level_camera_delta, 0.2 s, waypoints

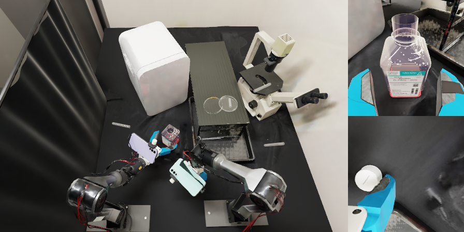R 96 1022 262, -1 100 1, -64 -1 77, 56. L -43 969 432, 57 40 72, 78 0 -62, 110. Camera 1052, -1 86 51, 100 1 0

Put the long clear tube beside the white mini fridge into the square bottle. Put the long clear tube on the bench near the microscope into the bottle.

R513465505503482503501 L464493478492490498499
